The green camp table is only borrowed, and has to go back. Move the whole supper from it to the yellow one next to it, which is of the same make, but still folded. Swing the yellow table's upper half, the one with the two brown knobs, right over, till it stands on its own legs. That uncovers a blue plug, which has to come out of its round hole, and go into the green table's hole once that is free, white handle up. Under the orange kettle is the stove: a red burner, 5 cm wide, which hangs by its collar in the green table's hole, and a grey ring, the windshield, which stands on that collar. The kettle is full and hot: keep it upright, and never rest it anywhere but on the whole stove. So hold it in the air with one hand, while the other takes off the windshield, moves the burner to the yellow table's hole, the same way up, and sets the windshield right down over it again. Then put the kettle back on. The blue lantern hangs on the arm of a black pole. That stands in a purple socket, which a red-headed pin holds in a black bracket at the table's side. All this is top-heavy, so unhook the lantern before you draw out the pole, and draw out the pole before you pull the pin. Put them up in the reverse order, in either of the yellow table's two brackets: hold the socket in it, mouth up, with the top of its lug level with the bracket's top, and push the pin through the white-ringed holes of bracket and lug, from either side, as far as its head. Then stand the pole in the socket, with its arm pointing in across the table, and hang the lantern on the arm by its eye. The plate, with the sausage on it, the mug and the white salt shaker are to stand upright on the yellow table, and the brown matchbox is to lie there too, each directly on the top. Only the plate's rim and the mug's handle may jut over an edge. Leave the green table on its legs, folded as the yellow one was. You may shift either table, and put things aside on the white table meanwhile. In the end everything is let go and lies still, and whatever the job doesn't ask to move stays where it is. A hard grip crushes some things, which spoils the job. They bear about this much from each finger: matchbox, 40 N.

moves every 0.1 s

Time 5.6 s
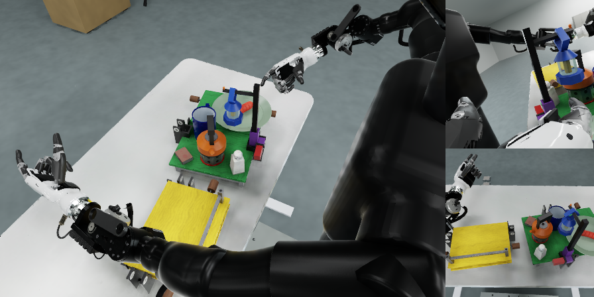C551 R538634419463495407413536533096e622587425 L397619352472434570409541503101e487613281

L508504493495502502495
L515508486489504504495
L519513475485505506500
L522514471483505506500
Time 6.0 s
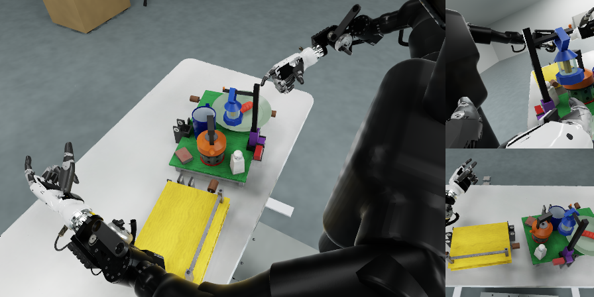C551 R538634419463495407413536533096e622587425 L405622347481445582407535503098e486613267

L515511478488503504492
L507506487494501502492
Re504506498 L503503495497501501477
Re504506498 L501500498499500500480
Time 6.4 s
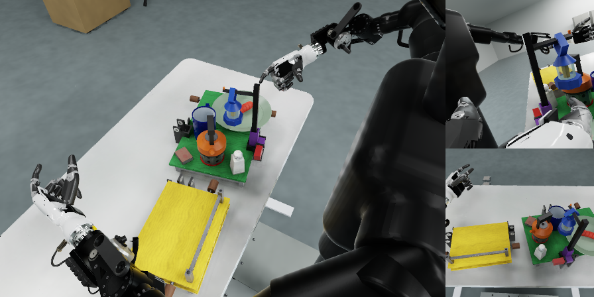C551 R538633419463496407412535534096e622587425 L408624343485452586406533502072e486611258

R504507498 L500500499500500500494
hold
R498496501
R499498501
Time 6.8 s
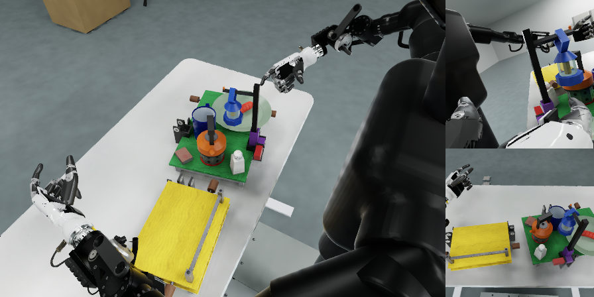C551 R538634419463495407413535534096e623588425 L408624342485452586406533502068e486611258

hold
L500500500500500500480
L500500500500500500480
L500500500500500500494
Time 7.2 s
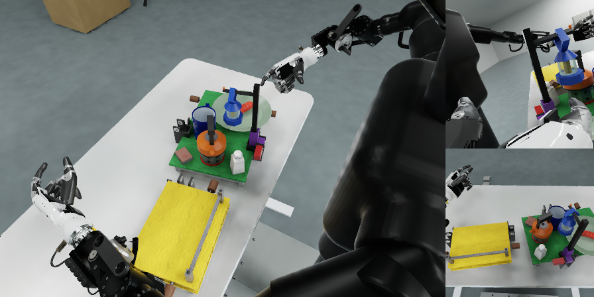C551 R538634419463495407413536533096e623588425 L408624342485452586406533502048e486610258

hold
hold
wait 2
L507504494495502502500
L514508488490503504500
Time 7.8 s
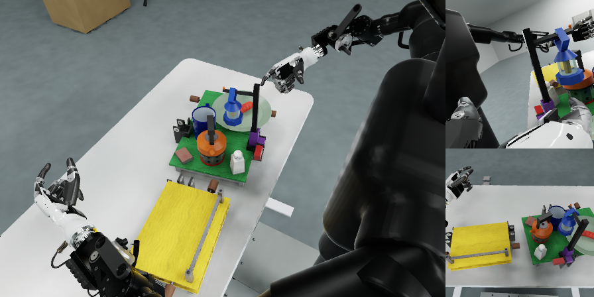C551 R538634419463495407413536533096e623588425 L410625342488456589405531502048e486609254

L525515472481506507500
L537520462474509509500
L539522454470509511500
L540522454470509511500
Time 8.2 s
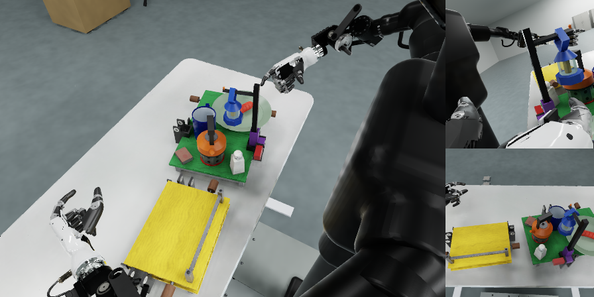C551 R538634419463495407413536533096e623588425 L426634328505491599402518507048e490597237

L540521454470509511500
Re504506498 L541521455470509511500
Re504507498 L540520456471509511500
R503505498 L540520458471510511500
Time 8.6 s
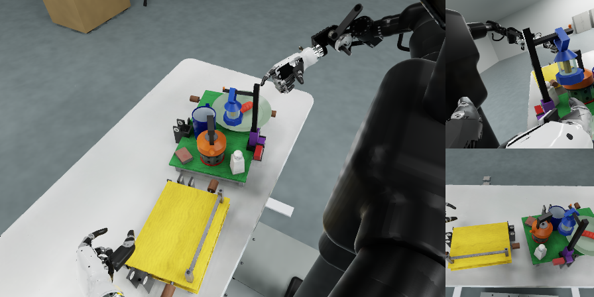C551 R539635419463495407413536533096e624590424 L444645310518537591402507517048e499582225

L540520458470510512500
R498496501 L541519458471509512500
R499498500 L538517462474508510500
L535516466476507508500
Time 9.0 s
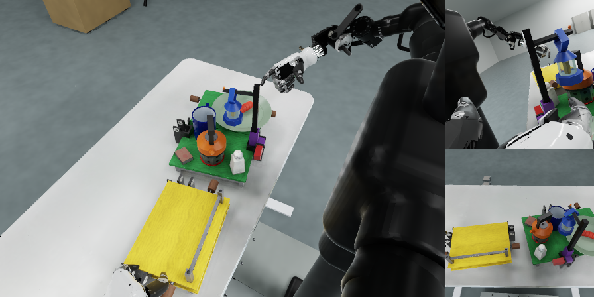C551 R538634419462495407413535534096e624590424 L461655294520573565404500529048e508571219

L525511476483505506500
L516507484490503504500
L507503492495501502500
Re502505498 L502501497
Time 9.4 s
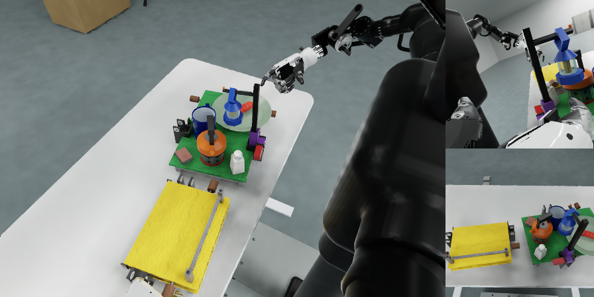C551 R538634419463496407413535534096e624590424 L467657289519582554406500533048e511568218

Re502505499
R502503499
hold
R498497502
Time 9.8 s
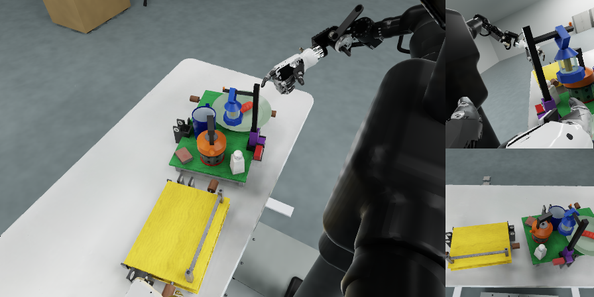C551 R538634419463495407413536533096e624591424 L467657289519582554406500533048e511568218

R499498501
hold
hold
hold
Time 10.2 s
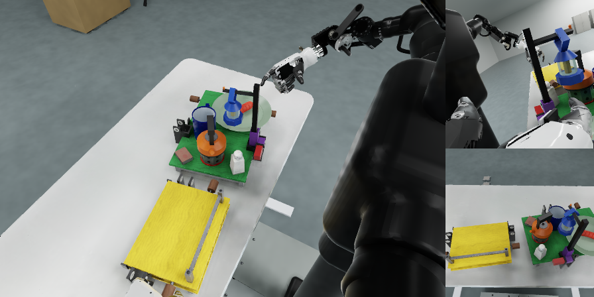C551 R538634419463495407413536534096e624591424 L467657288519582554406500533048e511568218

hold
L501511500
L501521500
L503526501
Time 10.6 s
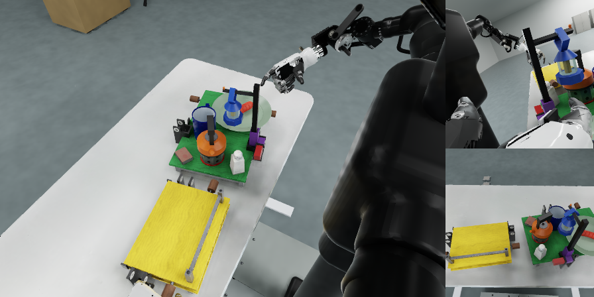C551 R538634419463495407413536534096e624591424 L467662288518582554406499533048e509570219

L502524501
L502515501500500499460
L502506501500500499460
L500501500500500500482
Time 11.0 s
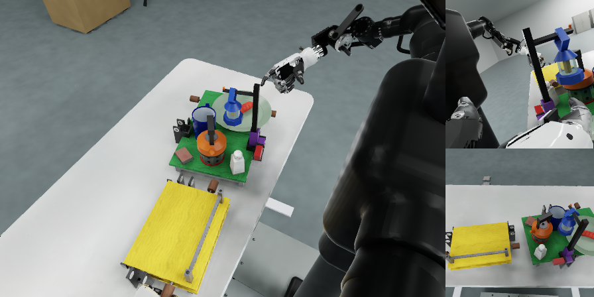C551 R538634419463495407413536534096e624591424 L467667288519582554406500533022e506574220

L500501500500500500483
L500501501500500500483
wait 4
L499490501
L497479501
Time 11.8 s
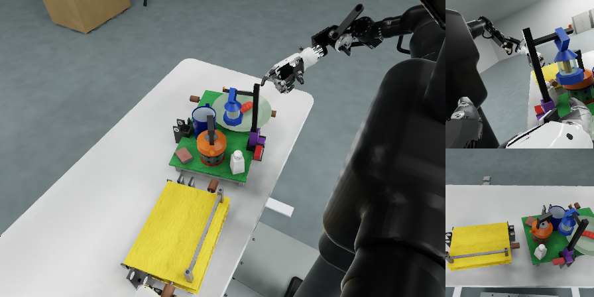C551 R538634419463495407413536534096e624591424 L467665288519583553406501533022e507572220

L491467504502500502490
L486462506502500503490
L480463508502500505490
L476465509502501506490
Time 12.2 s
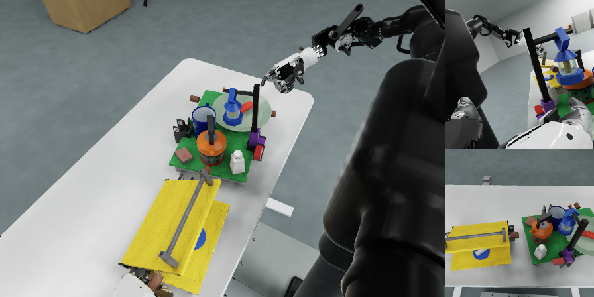C551 R538634419463495407413536534096e624591424 L462652290517582554406498533022e511568218

L472469511502500506490
L469472512503500506490
L466477513503500507490
L464481514503500507490
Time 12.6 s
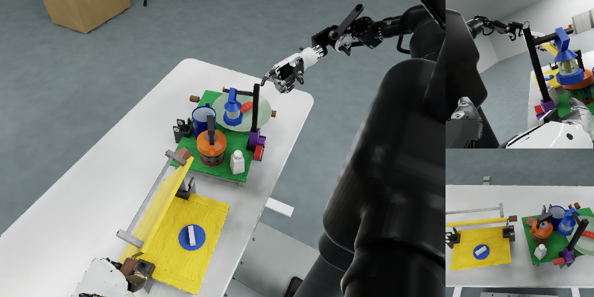C551 R538634419463495407413536534096e625591424 L450643294510582556406489533022e510569219

L463488515503500507490
Re502505498 L463492515503500508490
Re502506498 L463499514503500507490
R502503499 L463503514503500507490
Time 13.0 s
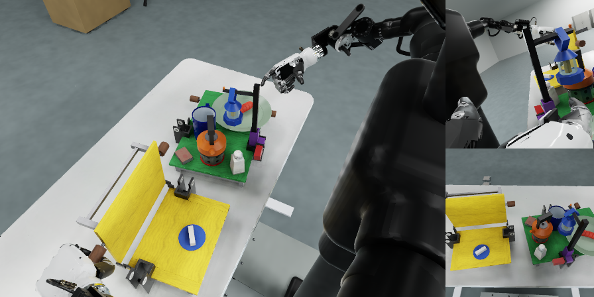C551 R539635419463495407413536533096e625592424 L435641299502581559408478533022e502575223

L465509514503500507490
R498497501 L466513514503500507490
R499497501 L468518513503500506490
R500500500 L470522512503500506490
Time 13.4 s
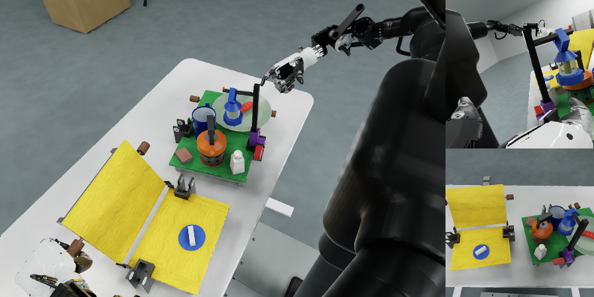C551 R538634419463495407413535534096e625592423 L421647304494578562411468532022e494584230

L474527511502500505490
L477530510502500505490
L481533508502500504490
L485536506502499503490
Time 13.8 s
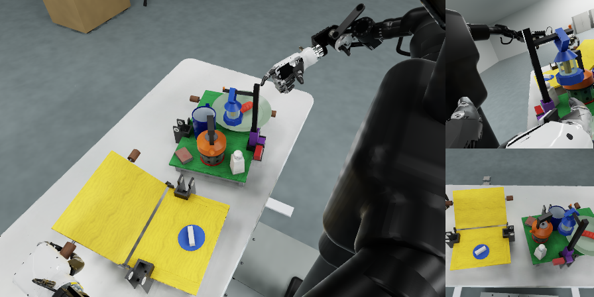C551 R538634419463495407413536534096e625592423 L412659308489576564413461531022e489596238

L491534506501500502490
L495531506501501502490
L498520511501503501490
L501512516500505500490
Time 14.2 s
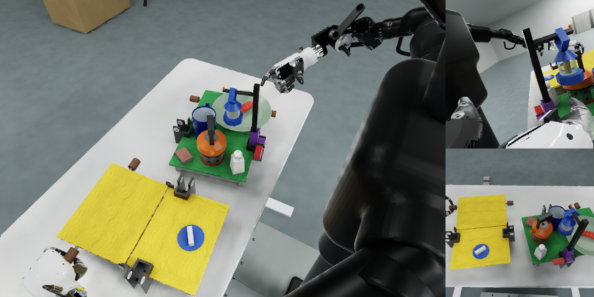C551 R538634419463495407413536534096e625592423 L409669310489575565415459532022e488605246

L501506520500507500490
L502504522500507500490
L502503522501507500490
L503502523501507500490
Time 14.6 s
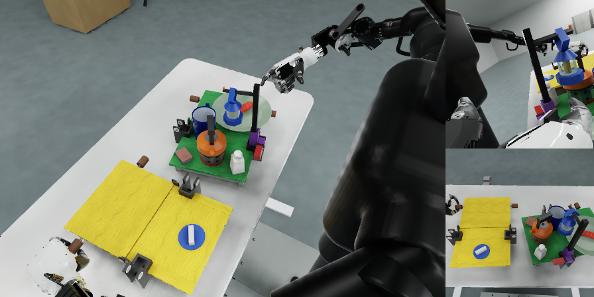C551 R538634419463495407413536534096e625592423 L409671316494576565418459540022e486608252

L502502523501507500490
L502501523501507500490
L502504518501506500490
L503507514501504500490
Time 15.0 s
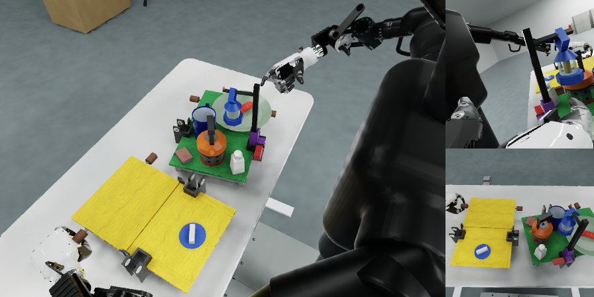C551 R538634419463495407413536534096e625592423 L409673322499575566421459546022e486611260

L503506509500502499526
L503502506500501499526
L502499505501501500516
L501499502501501500506
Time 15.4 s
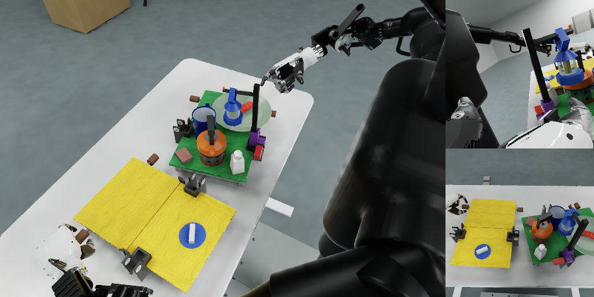C551 R538634419463495407413536534096e625592423 L410674323500575566422459547037e486612262

hold
hold
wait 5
R491494496506498501500 L499489497
R481487491512495502500 L499477493
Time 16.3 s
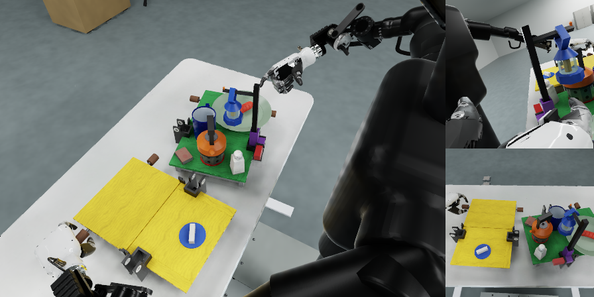C551 R536634417465501406412534533096e624591424 L410671324501574567422459547038e486609259

R469474487518492503500 L514467491496505502500
R462470484521490503500 L530464493492511503500
R469473487516492503500 L534473496492512503500
R479481491509495503500 L529484498492511503500
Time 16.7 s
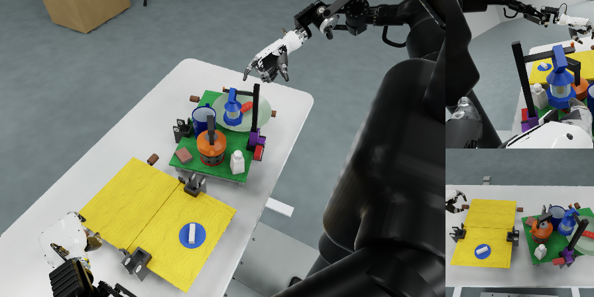C551 R524625412475522406408525530096e620588426 L422660322508581558431462562038e485596246

R490491496504498502476 L520494499495507502515
R496495499501499501476e496493502 L508496499498503501515
R499498501500500500469e497492501 L505500498498502500523
R497493503501500502479 L505500499498502501518
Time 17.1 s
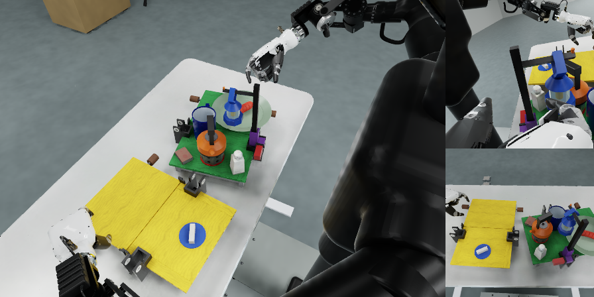C551 R523624411477523406407524529055e618587427 L426659323510583555435464567060e486592243

R495494501502499501483 L521497500495508502509
R493495499504499500491 L536495501491513503500
R475485489511493500500 L551494502487519504500
R460475481517488499500 L560495502484523505500
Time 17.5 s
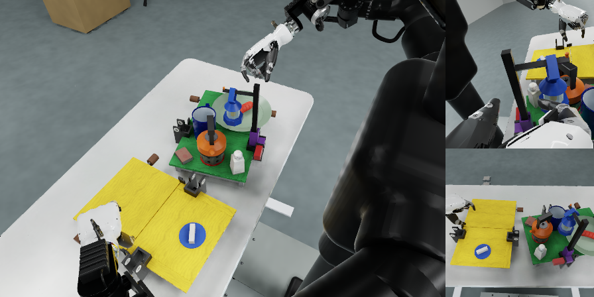C551 R517622409483535408407524526042e611586428 L444658323517591537454474585064e487586239

R446468471523483501500e437487507 L563499502484525505500
R441469465527480502500e424478500 L563503502485525505500
R442481457532477508500 L559508501486523504500
R448501451534476510500 L553510500487521504500
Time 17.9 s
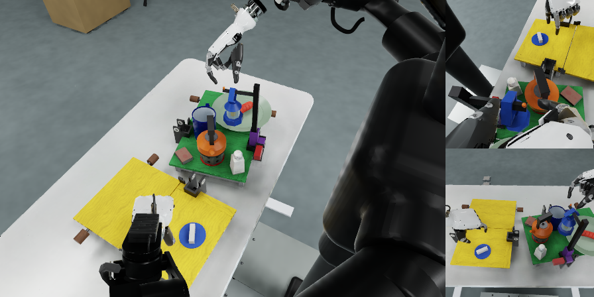C551 R496617397503571430401513509042e587582428 L469661322518598509488493599064e488580238

R467525454529480509500 L537509499491515503500
R480537460525484511500e479495492 L525507500495510502500
R493535476517490507500e493494497 L511504499497504501500
R497517486509494505500 L504501500
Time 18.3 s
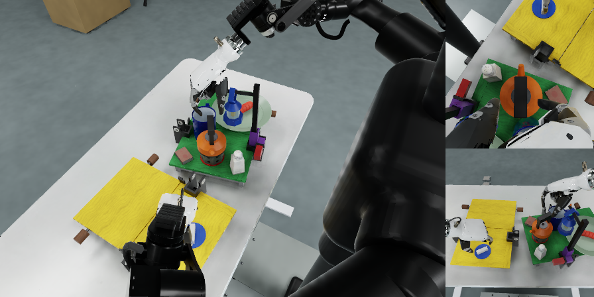C551 R488630385504590456400501493042e577581425 L477663322517599500500500600064e487580240

R499508496504498503500
R502504498
hold
hold
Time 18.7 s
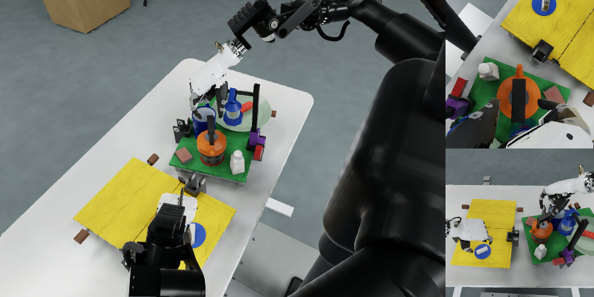C551 R488632384504591458400500491042e577582425 L477663322517599500500500600064e487580240

hold
hold
hold
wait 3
L500503500
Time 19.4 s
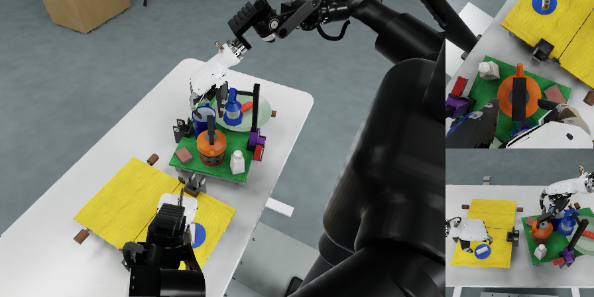C551 R488632384504591458400500492042e577582425 L477663322517599500500500600064e487580240

L500505500
L500506500500500500505
L500507499500500500505
L501506499
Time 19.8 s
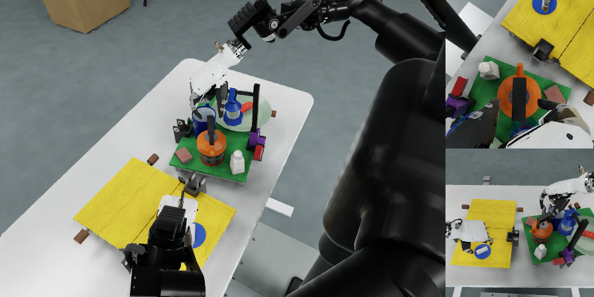C551 R488632384504591458400500492042e577582425 L477665322516599500500500600066e487581241

L501506499500500500505
L500507500
Re499494499 L500507499
Re499493499 L500507499
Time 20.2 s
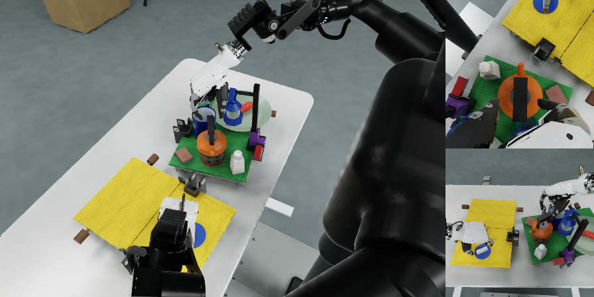C551 R488632384504591458400500492042e577581425 L477668322516599500500500600068e486582241

R499497500 L500507500
L500506500
R501502500 L501505500
R501502500 L500505499
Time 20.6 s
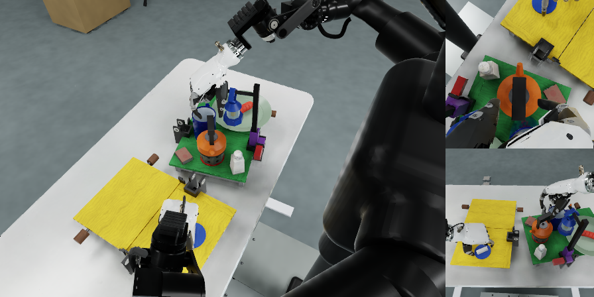C551 R488632384504591458400500492042e577580425 L477670322516599500500500600068e486583242

L500505499
L500505499
L500504500
L500500500
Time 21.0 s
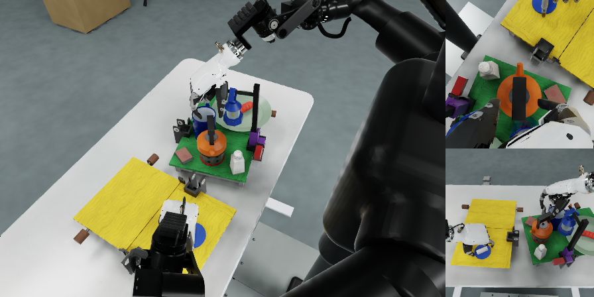C551 R488632384504591458400500492042e577580425 L477670322516599501500499600069e486583242

hold
hold
hold
R500508498500500500494 L501497499
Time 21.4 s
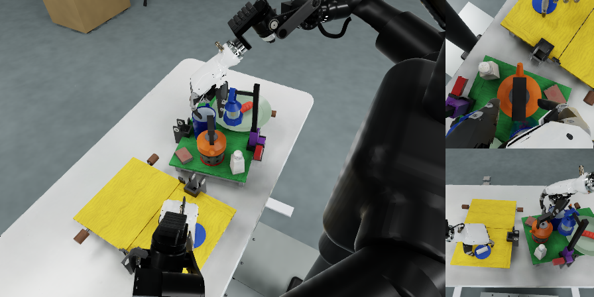C551 R488632384503591458400500492040e577580425 L477670322516599500500500600069e486583242

R500517496500500500494 L501494498
R501522496 L500495499501500500460
R501521498 L499497500501500500460
R501513499500500499466 L500498500501500500460
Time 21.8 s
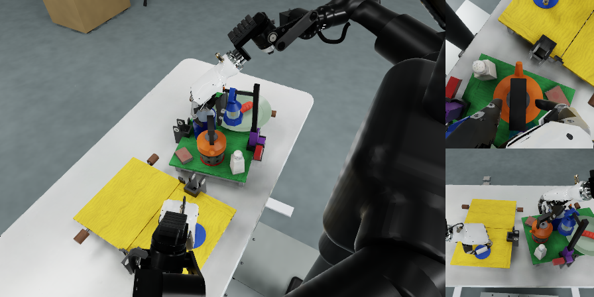C551 R488639383503591459400500491027e576583425 L478669322516599500500500600043e486583241

R501506499500500499466 L500499500500500500462
R500502500500500500487 L500499500500500500462
R500502500500500500487 L500500500500500500462
R500502500500500499487
hold
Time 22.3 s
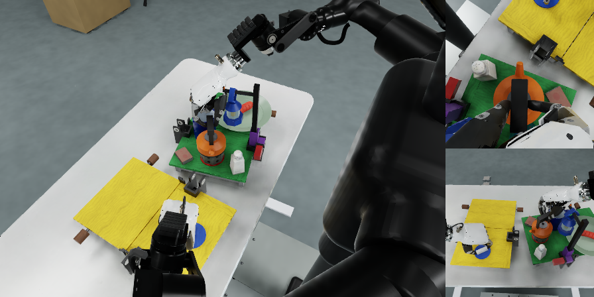C551 R488639383504591458400500491018e576583424 L478669322517599500500500600043e486582241

hold
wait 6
R501493501 L500491500
R501485501 L500483500
R499475501 L495479505500499500490
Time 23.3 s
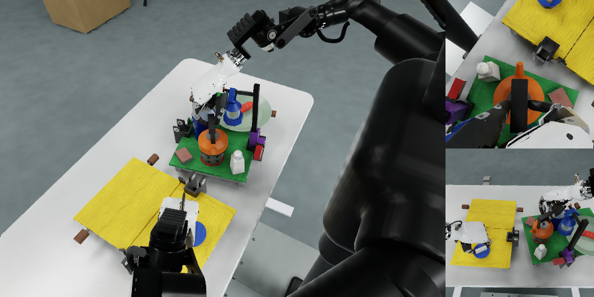C551 R489636383506591458400502491018e576582424 L478665322517599500500500600043e486581241

R497469501 L490479511501497500490
R496469502 L475487527501492501490
R495469504501502502490 L463496540500488501490
R487474514501506502490 L458499549500487500490
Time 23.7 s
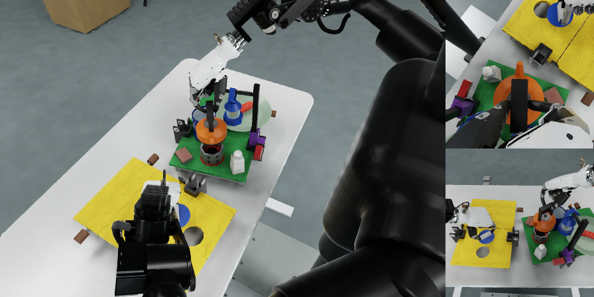C551 R488625384504591458400501493018e576577424 L466661333517599502486500599043e483582249

R481479522501509501490 L458499551501487500490
R483485529500512501490 L461499548501488501490
R487488531500513501490e502488499 L466500543500489500490
R494493536500514501490e508489502 L478507530500493500490
